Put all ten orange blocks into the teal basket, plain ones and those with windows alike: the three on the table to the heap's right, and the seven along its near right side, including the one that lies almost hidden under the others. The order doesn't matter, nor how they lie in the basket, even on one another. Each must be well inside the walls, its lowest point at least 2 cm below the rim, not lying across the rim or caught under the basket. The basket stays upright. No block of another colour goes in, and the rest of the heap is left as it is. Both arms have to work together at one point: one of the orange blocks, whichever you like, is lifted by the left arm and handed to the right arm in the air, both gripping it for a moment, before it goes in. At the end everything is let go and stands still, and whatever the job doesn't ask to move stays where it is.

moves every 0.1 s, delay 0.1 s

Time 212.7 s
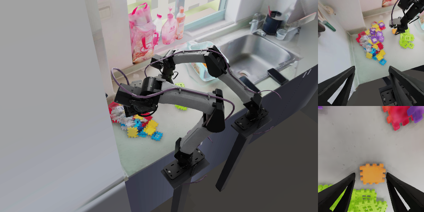C550 R514773508488599495472501596067 L484703419481579558595500530072

R500505502
R501505502
R501505502
R501505502
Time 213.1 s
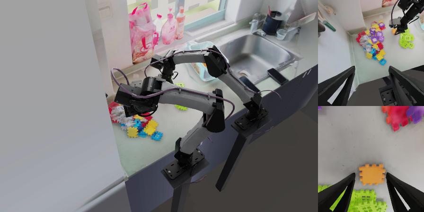C550 R514773508487599495472501596067 L484703419481579558595500530072

R501503502
R501502502
R501502502
R502502501
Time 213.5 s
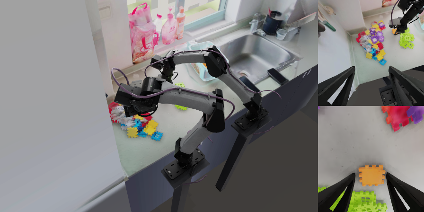C550 R514774508487599496472500596067 L484703419481579558595500530072

R502502501
R502501501
R502501501
R502501501
R502501501
R502501501
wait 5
R501501500500500500460
R501501500500500500460
R501501500500500499460
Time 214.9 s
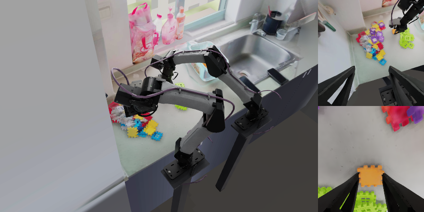C550 R514774508486599495472501596048 L484703419481579558595500530072

R501501500500500499460
R501501500500500499460
R501501500500500499460
R501493500
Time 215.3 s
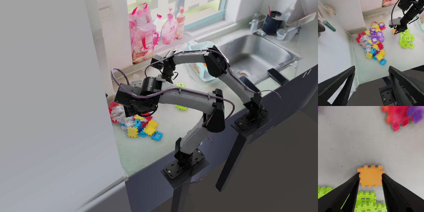C550 R514774508486599495472501596047 L484703419481579558595500530072

R501484500
R501485500
R499485500
R495487499
R494488499
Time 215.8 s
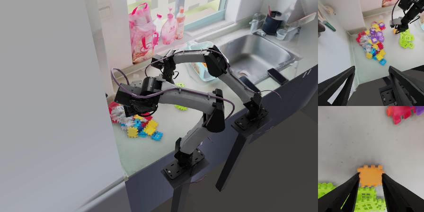C550 R516773508490599496473501596047 L484703419481579558595500530072

R492488499500499503490
R492488499500499504490
R492489499500499504490
R494492498
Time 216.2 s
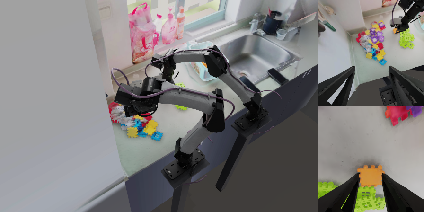C550 R516772509490599496473501596047 L484703419481579558595500530072

R494492498
R495492498
R496494498
R497495498
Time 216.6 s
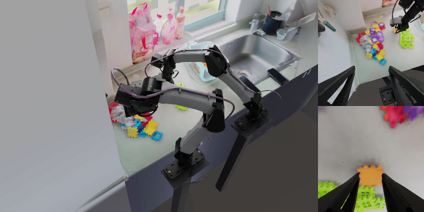C550 R515771509489599496473501596047 L484703419481579558595500530072

R498495499
R498495500
R498495501
R499495501
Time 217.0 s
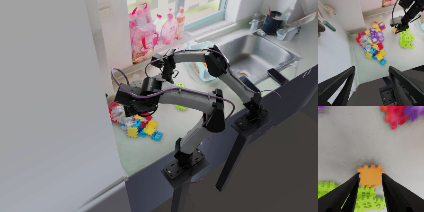C550 R515771508488599495472502596047 L484703419481579558595500530072

R499495501
R499496501
R499497501
hold
hold
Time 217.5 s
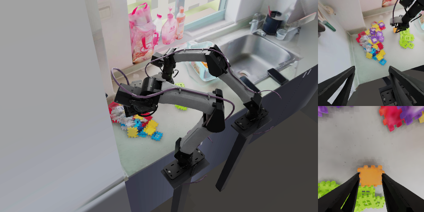C550 R514770509487599495472501596047 L484703419481579558595500530072

hold
R501479501501503500490
R502456501501506500490
R510438508501512500490
R519429515501518500490
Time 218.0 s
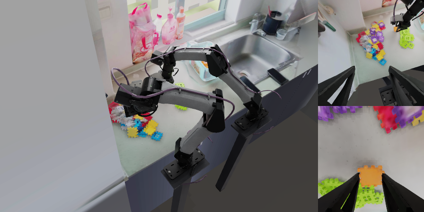C550 R513764509486599496474500597047 L484703419481579558595500530072

R532445520500521498490
R541465526499523496490
R541485524498521495490
R541495524498522494490
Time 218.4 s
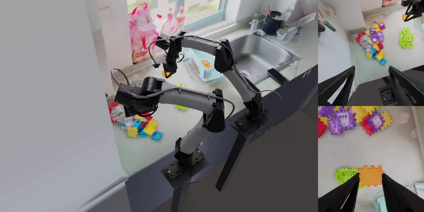C550 R519743515480598501490497600047 L484703419481579558595500530072

R539497524499522495490
R532497521499519496490
R532494525500521498490
R533492527501522499490
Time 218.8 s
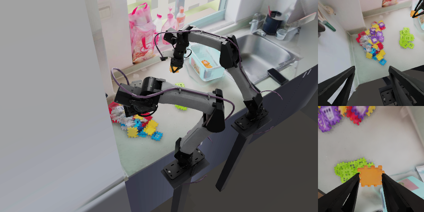C550 R529740522482598502509499600047 L484703419481579558595500530072

R529496522501519498490
R530494525501520499490
R531493527501522499490
R527496522501519498490
